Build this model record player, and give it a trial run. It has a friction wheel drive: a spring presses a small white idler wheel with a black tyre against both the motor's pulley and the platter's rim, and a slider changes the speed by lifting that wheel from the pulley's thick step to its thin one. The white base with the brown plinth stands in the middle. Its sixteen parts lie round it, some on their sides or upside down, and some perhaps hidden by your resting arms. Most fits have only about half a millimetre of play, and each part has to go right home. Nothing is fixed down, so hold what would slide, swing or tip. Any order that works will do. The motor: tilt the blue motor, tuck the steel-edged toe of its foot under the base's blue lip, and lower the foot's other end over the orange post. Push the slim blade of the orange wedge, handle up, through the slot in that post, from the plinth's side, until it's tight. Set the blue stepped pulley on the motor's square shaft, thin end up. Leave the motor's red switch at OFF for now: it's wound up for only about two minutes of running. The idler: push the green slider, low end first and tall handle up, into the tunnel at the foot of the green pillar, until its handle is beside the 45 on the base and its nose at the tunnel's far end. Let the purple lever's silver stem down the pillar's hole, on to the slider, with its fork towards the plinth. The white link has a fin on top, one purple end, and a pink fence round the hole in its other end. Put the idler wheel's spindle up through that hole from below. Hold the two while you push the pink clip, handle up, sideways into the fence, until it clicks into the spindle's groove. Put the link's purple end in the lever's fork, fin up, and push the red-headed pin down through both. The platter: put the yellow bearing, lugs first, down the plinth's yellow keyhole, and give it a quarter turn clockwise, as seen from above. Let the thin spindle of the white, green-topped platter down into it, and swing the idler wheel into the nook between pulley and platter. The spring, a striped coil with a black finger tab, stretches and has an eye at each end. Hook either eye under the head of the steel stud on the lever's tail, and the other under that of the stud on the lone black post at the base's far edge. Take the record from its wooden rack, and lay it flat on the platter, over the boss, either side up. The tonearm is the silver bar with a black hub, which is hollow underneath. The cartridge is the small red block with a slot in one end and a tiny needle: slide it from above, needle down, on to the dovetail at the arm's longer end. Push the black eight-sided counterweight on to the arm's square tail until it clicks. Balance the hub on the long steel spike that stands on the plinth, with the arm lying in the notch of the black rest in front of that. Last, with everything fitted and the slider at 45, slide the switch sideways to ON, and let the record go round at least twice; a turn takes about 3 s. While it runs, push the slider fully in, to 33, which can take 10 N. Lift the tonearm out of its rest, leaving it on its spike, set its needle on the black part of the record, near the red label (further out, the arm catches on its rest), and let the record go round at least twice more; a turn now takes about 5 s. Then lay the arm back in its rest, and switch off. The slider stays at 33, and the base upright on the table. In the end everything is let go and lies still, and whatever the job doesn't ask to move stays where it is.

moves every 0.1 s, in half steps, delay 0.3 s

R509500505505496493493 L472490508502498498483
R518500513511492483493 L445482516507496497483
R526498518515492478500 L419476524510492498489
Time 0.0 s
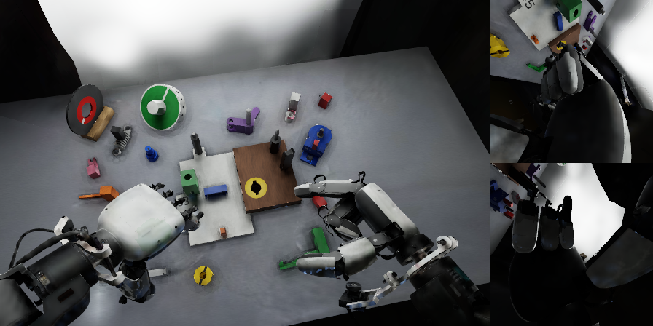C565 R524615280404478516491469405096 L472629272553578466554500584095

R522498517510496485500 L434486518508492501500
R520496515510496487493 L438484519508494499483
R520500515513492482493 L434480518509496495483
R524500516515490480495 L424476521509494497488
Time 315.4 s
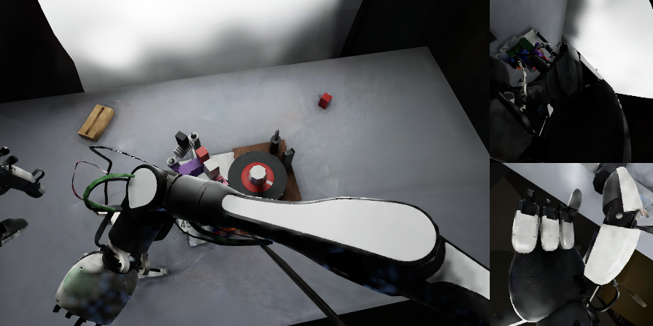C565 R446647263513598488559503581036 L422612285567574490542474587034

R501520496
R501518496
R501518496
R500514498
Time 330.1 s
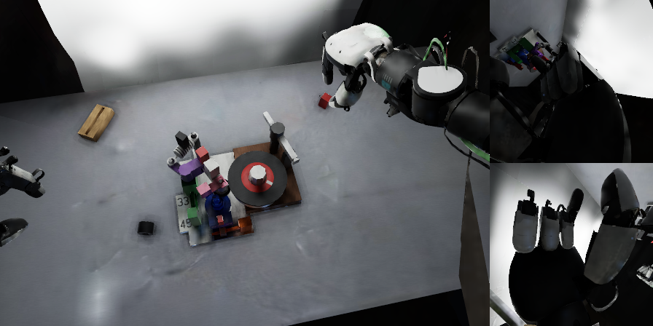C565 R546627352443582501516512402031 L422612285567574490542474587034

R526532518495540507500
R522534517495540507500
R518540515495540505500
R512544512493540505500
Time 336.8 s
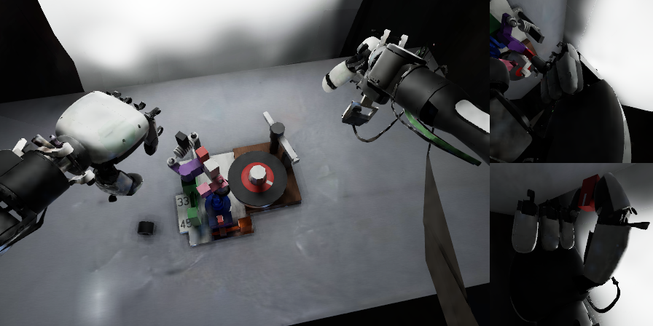C565 R549635364429552547432467434018 L463614304557582490539484591034

R501476494494514525490 L575496526495510521500
R500472490491516531490 L574498530494510529500
R498472486489518535490 L578496532493508535500
R500470488489518535490 L588494532491508535500
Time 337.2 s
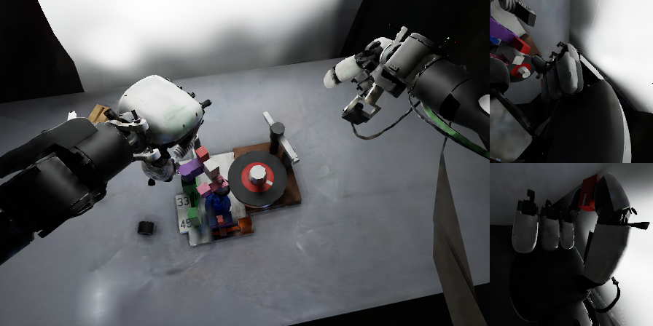C565 R548631362425543551433454441018 L475614309545588484545493589034

R500472486487518534490 L589494528491506535500
R498474486487518534490 L583496527493504535500
R499478482487518534490 L579496526493500535500
R499480480485518534490 L577496524491494535500
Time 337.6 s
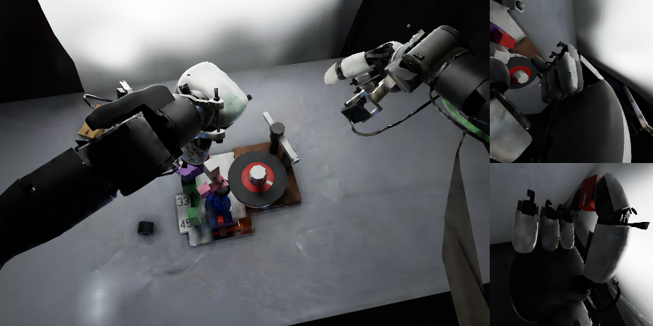C565 R547627359423529557441434454018 L487614315520595477548511587034

R499482480483518534490 L571496523491490533500
R499482480483518532490 L570498521489488533500
R497482479483518532490 L549500511493492519500
R497484477481516532490 L532498503499496506500
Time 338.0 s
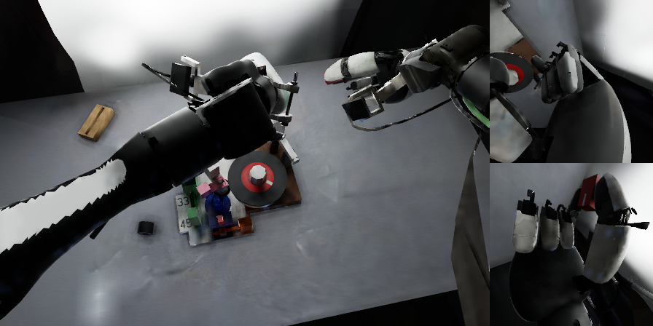C565 R545622356425516564454417468018 L498614320497596471540527587034

R497488477481516532490 L512498500
R497490477479516531490
R496490475479514531490 L494498501
R496490475477516531490
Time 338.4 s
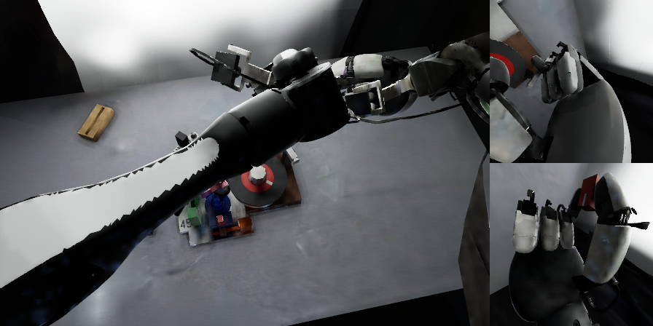C565 R543618352430508571472406483018 L506614322488594468534534588034

R496494475477516529490
R496494473477514529490
R494496473475514529490
R494496473473514528490
